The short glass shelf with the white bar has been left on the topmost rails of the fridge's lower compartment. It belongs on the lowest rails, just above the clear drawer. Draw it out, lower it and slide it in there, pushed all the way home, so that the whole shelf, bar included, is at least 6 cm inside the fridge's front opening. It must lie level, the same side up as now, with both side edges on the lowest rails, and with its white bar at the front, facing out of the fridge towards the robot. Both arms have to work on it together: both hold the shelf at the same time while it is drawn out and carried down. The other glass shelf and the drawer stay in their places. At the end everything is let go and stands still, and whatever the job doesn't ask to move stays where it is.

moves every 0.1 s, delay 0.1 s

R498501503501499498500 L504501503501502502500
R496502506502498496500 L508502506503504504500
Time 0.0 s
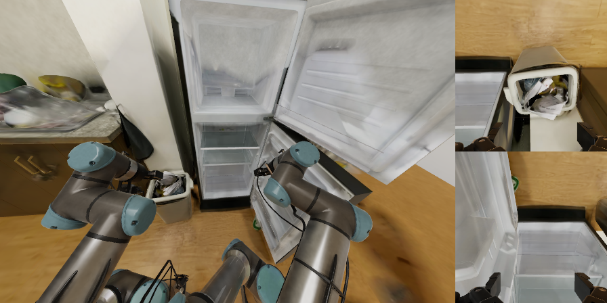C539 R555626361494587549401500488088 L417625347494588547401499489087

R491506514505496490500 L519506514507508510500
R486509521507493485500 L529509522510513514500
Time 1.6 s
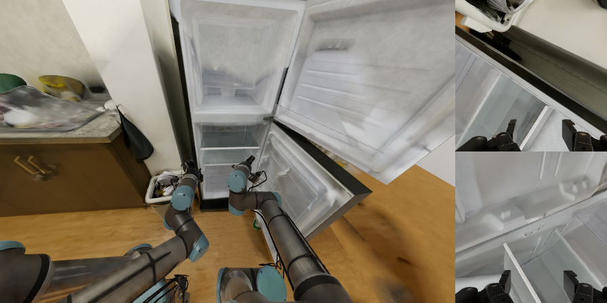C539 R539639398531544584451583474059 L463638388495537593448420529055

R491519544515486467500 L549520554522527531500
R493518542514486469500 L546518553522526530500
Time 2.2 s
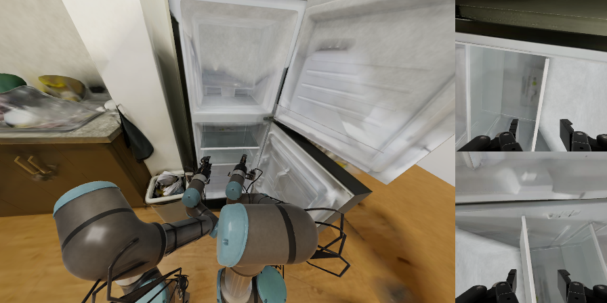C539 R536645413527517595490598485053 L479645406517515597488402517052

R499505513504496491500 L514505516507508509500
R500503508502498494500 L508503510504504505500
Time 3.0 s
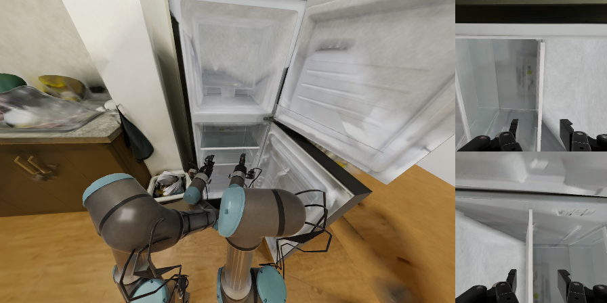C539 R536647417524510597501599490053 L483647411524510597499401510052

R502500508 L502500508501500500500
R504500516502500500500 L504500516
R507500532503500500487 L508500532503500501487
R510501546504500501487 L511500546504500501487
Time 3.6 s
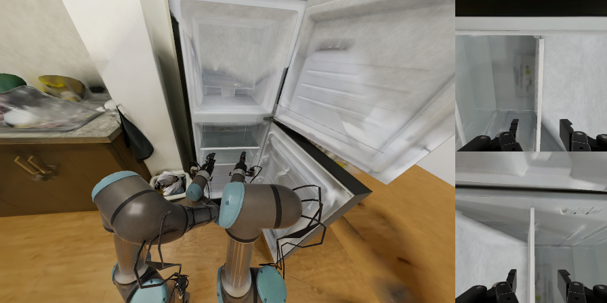C539 R537647424524508597501600492050 L485646418524508597499400508046

R515501567506500501477 L514500568506501501484
R514501566506501501485 L514500566506500501485
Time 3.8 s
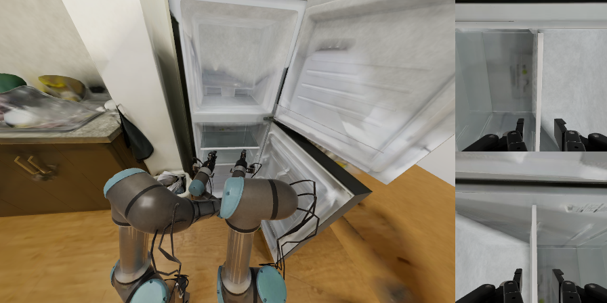C539 R539647432524506597501600494038 L487646426524505597499400506035

R512501554505501501487 L511501555505500501492
R510501544504501500492 L509501544504500500492
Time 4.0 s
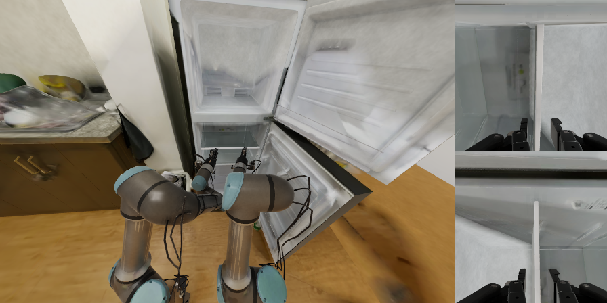C539 R541647440524503597500600497029 L489646434525503597500400503027

R507501529503500500472 L506501529503500500475
R504501518502500500476 L504501518502500500476
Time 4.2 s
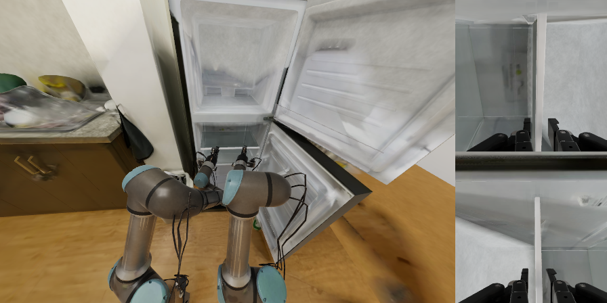C539 R542647445525501597500600499024 L490646440525501597500400501024

R502501510501500500476 L502501510501500500477
R501501505500500500477 L501501505500500500478
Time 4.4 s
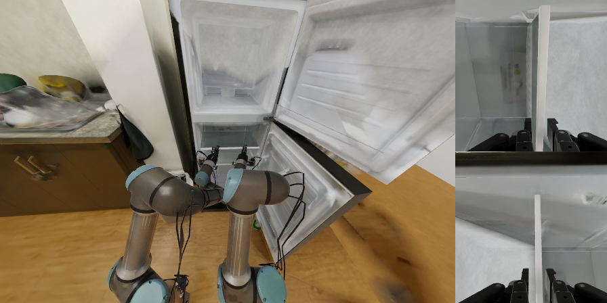C539 R542647448525500597500600500020 L490646442525500597500400500015

R501500503500500500484 L501500503500500500492
R501499501500500500492 L501500501500500500492
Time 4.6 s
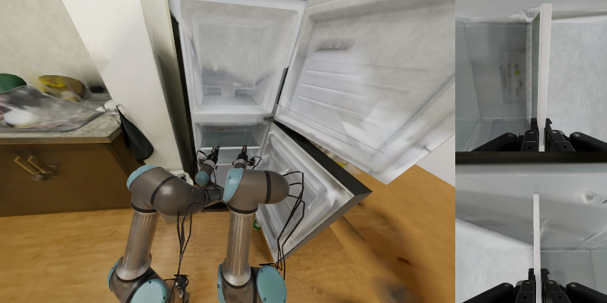C539 R542647449525500597500600500008 L490647443525500597500400500008

R501499501500500500492 L501500501500500500492
R500499500500500500492
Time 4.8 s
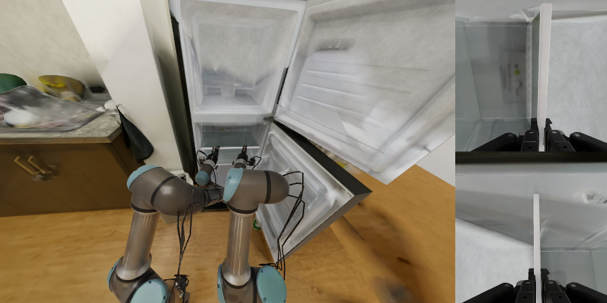C539 R543647449525500597500600500008 L490646443525500597500400500008

hold
R500496496 L500497496
R501493491 L501494491
R501483481498500500492 L501484481497500500492
R502474471496500500492 L502475471496500500492
R503462464492500499492 L503463464492500499492
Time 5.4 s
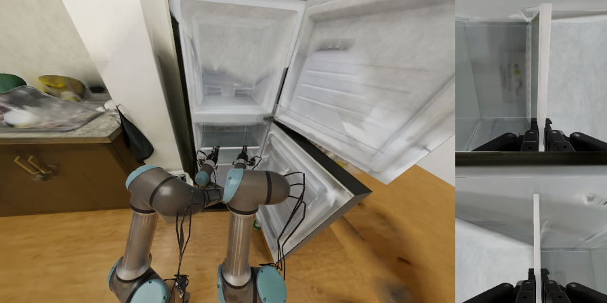C539 R543646447525501597500600499008 L491645442525501597500400501008

R503454460488500499492 L503455460488500499492
R503449461484500499492 L503450461484500498492
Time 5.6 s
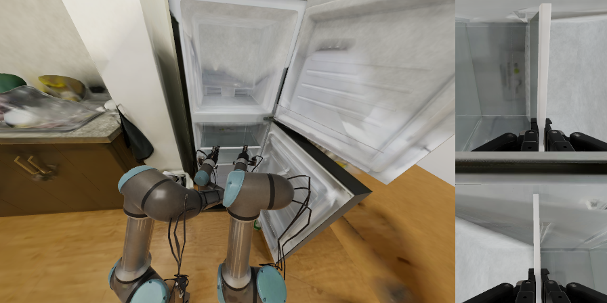C539 R543642443525504597501600496009 L491642438525504597500400504008

R503447463481500498492 L503448463480500498492
R503446467478500498492 L502447467478500498492
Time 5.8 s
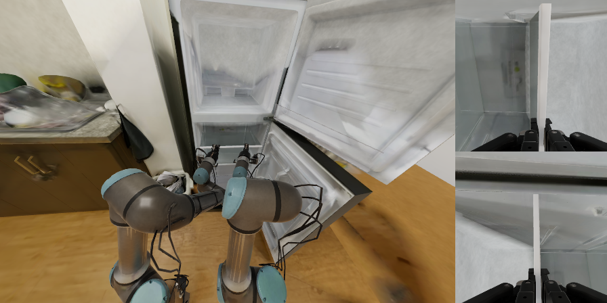C539 R544636439525510596501599490009 L491636433525510596499401510008

R502446469476500498492 L502447470476500497492
R502447473475500498492 L501447473474500497492
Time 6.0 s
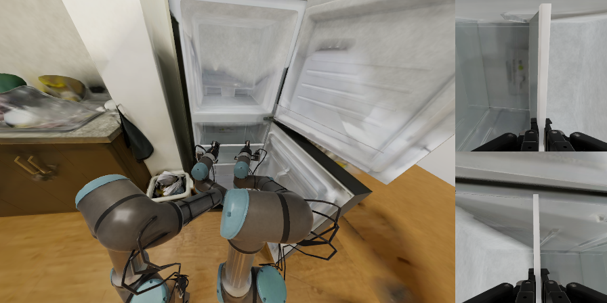C539 R544630435525519595502598480009 L492630430525518595499402519008

R502445475474500497492 L501446476474500497492
R501446479473500497492 L501447479473500497492
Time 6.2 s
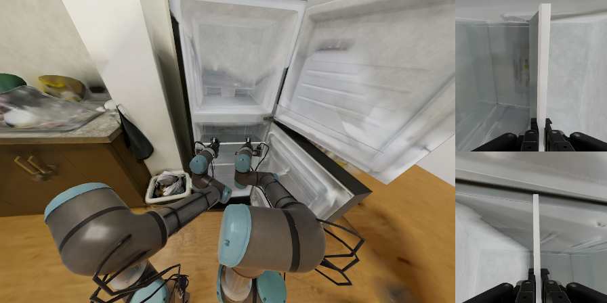C539 R544624432525528593503595470009 L492624427525528593497405530008

R501446481473500497492 L501447482472500497492
R500448483472500497492 L500449484472500497492
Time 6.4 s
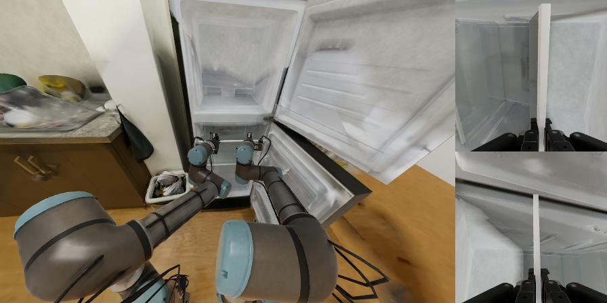C539 R545618430526539589504591459009 L493618424525538589496409541008

R500450484471500497492 L500450486471500497492
R500457486471500497492 L499457487471499497492
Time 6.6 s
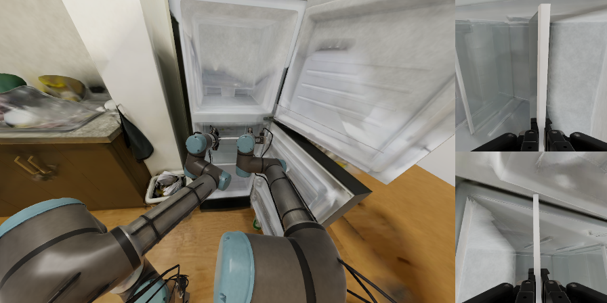C539 R545613428526549583505586449009 L493612423526549583495414551008

R499463488471500497492 L499464489471499497492
R499473490476499498492 L499474490475499497492
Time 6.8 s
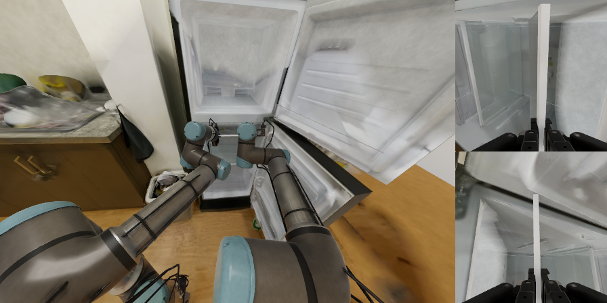C539 R545607427527558577506579438009 L493607422527558577494421561008

R499482492480499498492 L499482493480500498492
R499489494487500499492 L499489495486500498492
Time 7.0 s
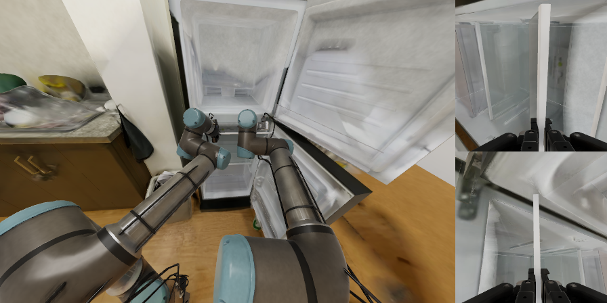C539 R545604426528566570507571430009 L493603421527566570493429570008

R499493496492500499492 L499493497492500499492
R500495497496500500492 L500496498496500499492
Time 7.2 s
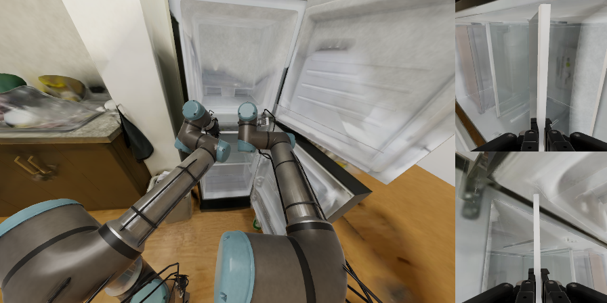C539 R545602425528570565508566425009 L493602420528571565493434575008

R500497498 L500497499
R500497499 L500498499
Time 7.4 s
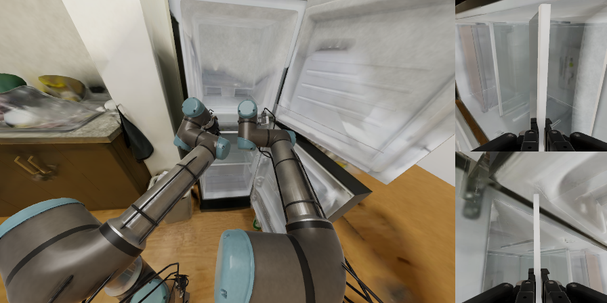C539 R545602425528572564508565424009 L493601420528572564493436576008

R500498499
R500498499
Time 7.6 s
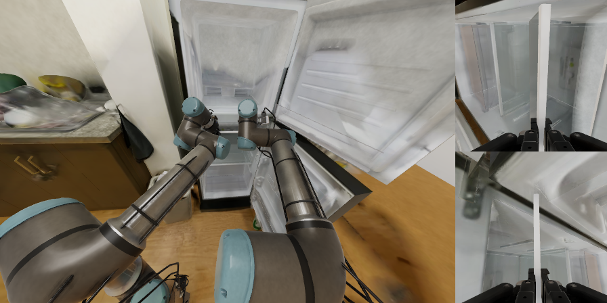C539 R545602425528572563508564424009 L493601420528572563493436576008

R500498499
R500498499
R500505499498500500492 L500505499498500500492
R500511499497500499492 L500512499497500500492
R500530498494500499492 L500530498493500499492
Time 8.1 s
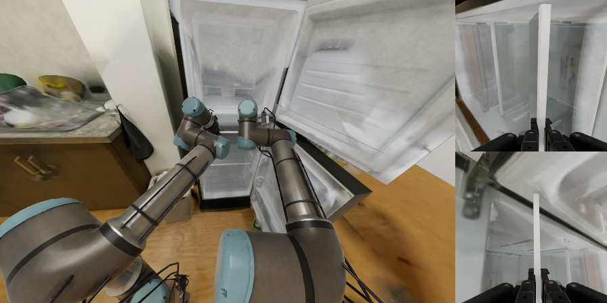C539 R545602425528572563508564423009 L493601419528572563492436577008

R500547498491500499492 L500548498491500499492
R500569498492500499492 L500570498492500499492
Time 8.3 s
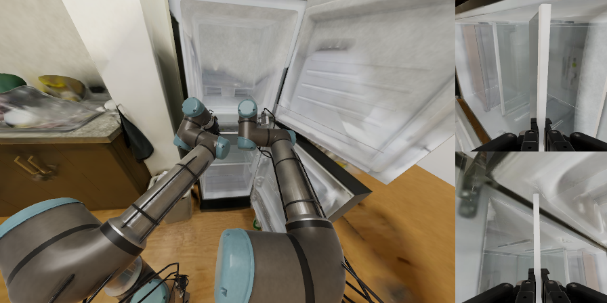C539 R545604425528573562508562422009 L493604419528573562492438578008

R500584498494500499492 L500585499494500500492
R500595499496500499492 L500595500496500500492
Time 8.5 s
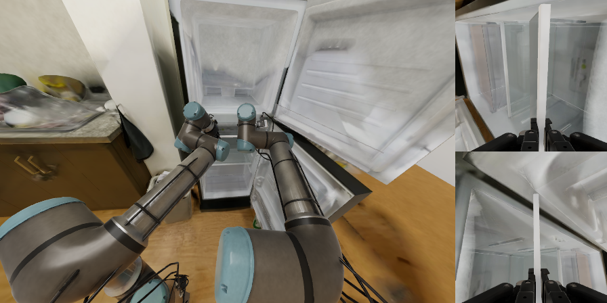C539 R545612424528576559508559420009 L493611419529576559492441580008

R499601499 L499601500
R499604499 L499604499
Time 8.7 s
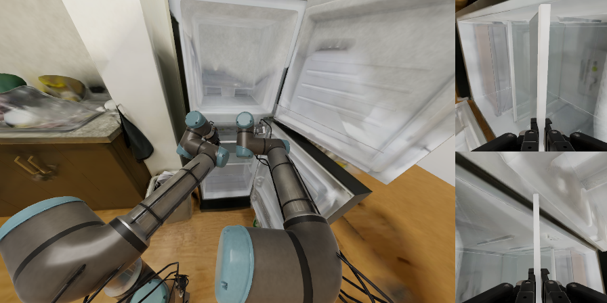C539 R545623425528577558508558419009 L493622419529577557492442581008

R499606498 L499606499
R499606498 L499606499501500500492
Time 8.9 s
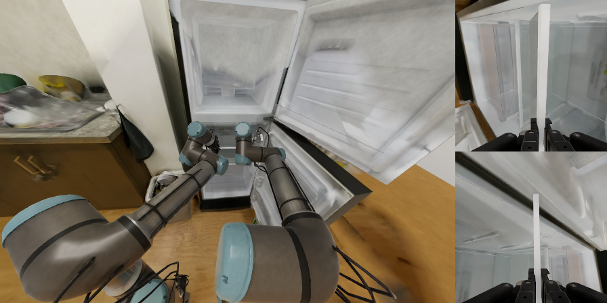C539 R545635425529577557508557418009 L493635419529577557492443582008

R499606498501500500492 L499606499
R499600499505500501492 L499600499505500500492
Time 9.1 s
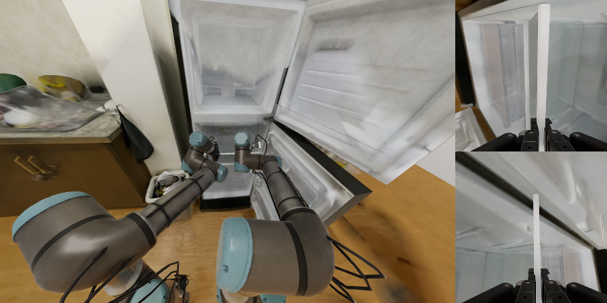C539 R545648425529577557509557418009 L493647419529577557492443582008

R499594500509500501492 L499593500509500501492
R499581501515500502492 L498580501515500502492
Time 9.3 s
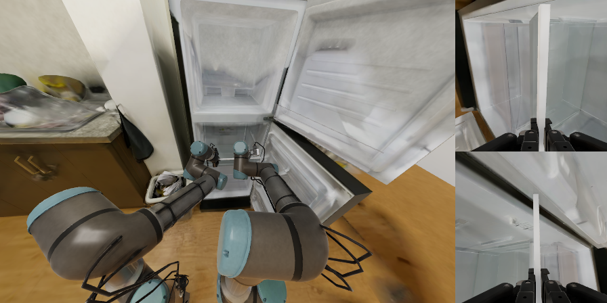C539 R545660425529576558509558419009 L493660419529576558492442581008

R499570502520500502492 L499569502520500502492
R499560502524500502492 L499560503524500503492
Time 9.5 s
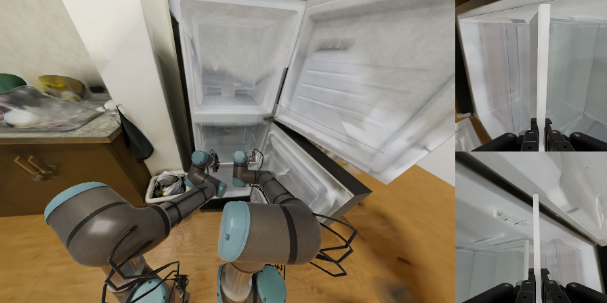C539 R545671425528573562508563423009 L493670420528573562492437577008

R499554502527500503492 L499554503527500503492
R498550504528500503492 L498550505528500503492
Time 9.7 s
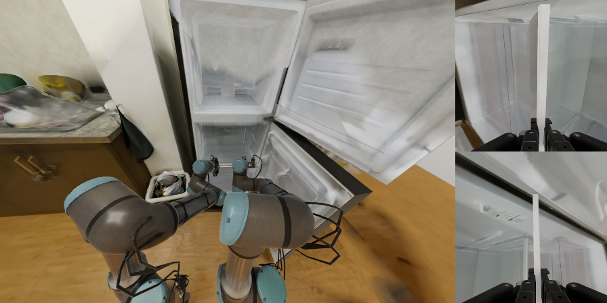C539 R545678426527567569508570429009 L493678421527567569493430571008

R498548505529500503492 L498548506529500503492
R498547508529500503492 L498547508529500503492
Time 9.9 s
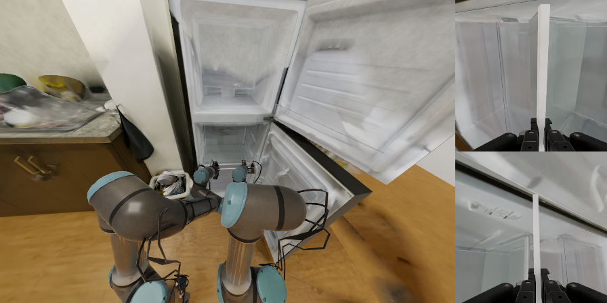C539 R545684427527559576507578438009 L492684421527559576494422562008

R498548510529500503492 L498548510529500503492
R497549514528500503492 L497549514528500503492
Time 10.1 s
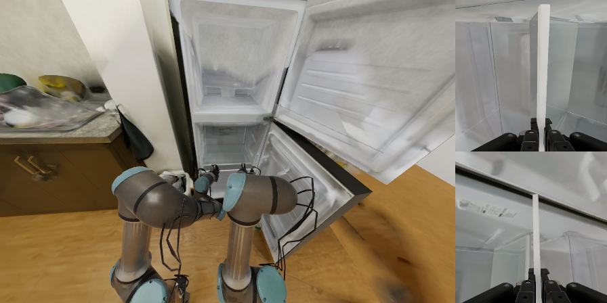C539 R544690428526549583506585448009 L492689423526549583495415552008

R497551517527500503492 L497550518527500503492
R496551522526500503492 L496550522526500503492
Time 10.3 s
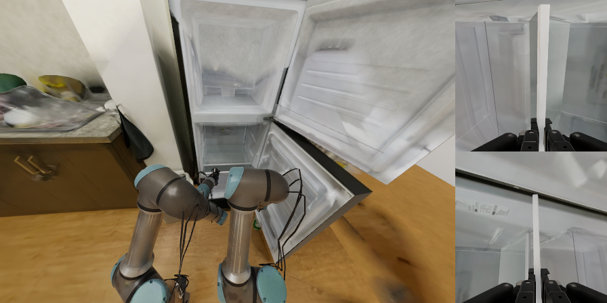C539 R544696430526539588504591458009 L492695425525540588496409542008

R496551525524500502492 L496551525524500502492
R496551526522500502492 L496551527522500502492
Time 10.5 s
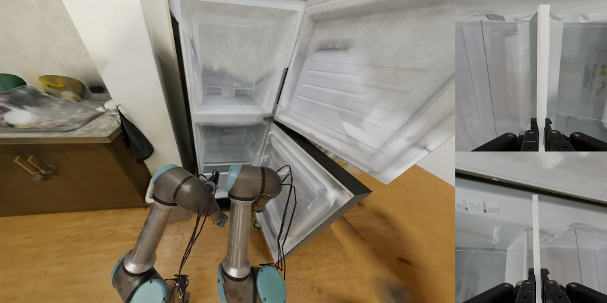C539 R544702433525530592503595468009 L492701427525530592497405532008

R496551527520500502492 L495551528521500502492
R496551526517500502492 L496550527518500502492
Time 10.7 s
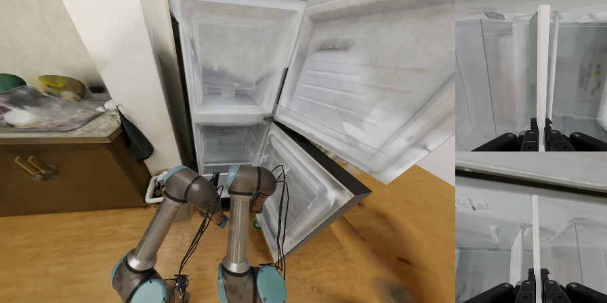C539 R544708437525521594502597478009 L491707431525521594498403523008

R496550524515500502492 L496549525516500502492
R497546519513500501492 L497545520513500501492
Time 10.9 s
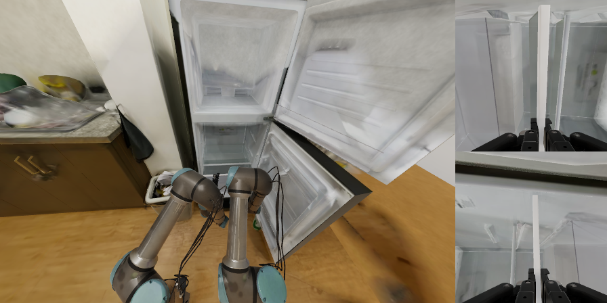C539 R543714440525514596502599485009 L491713434525514596499401515008

R497542515511500501492 L497541516511500501492
R498533510508500501492 L498533510508500501492
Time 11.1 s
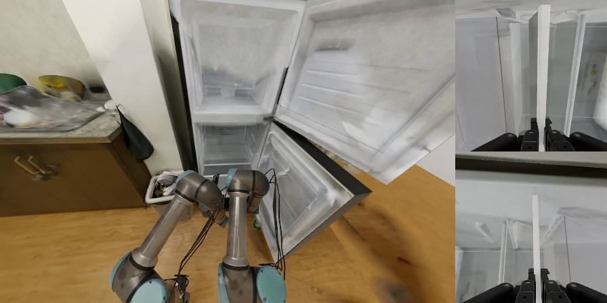C539 R543720443525509596501600491009 L491719437525509597499400509008

R498526506506500501492 L499525506506500501492
R499518503504500500518 L499519503503500501518
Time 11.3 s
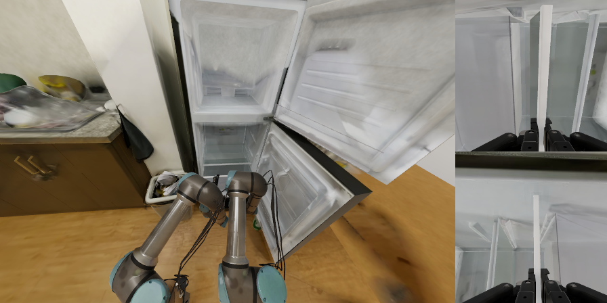C539 R543724444525505597501600495009 L490723439525505597499400505008

R499513501502500500518 L499514501501500501518
R499509497499500500518 L500509498499500500518
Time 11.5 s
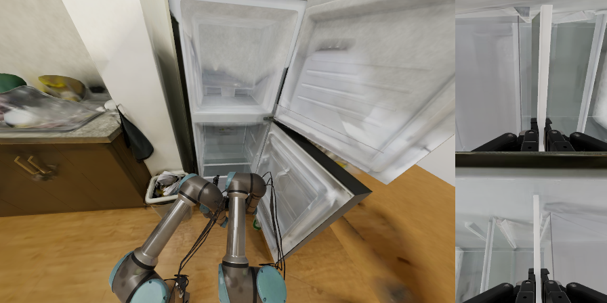C539 R543726445525503597500600497009 L490725439525503597500400503008

R500506494496500500518 L500506495496500500518
R501504485492500499516 L501505486492500499507
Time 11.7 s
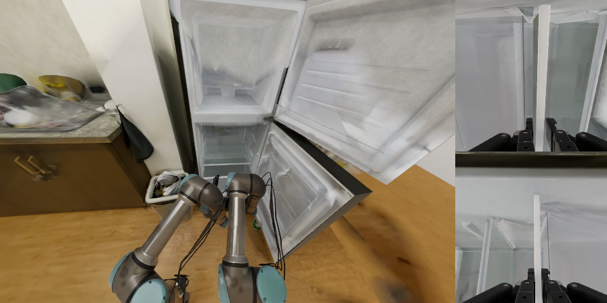C539 R543727445525503597500600497018 L490726439525503597500400503022

R502503476487500499500 L502505477488500499500
R502501470485500498500 L503503471485500499500
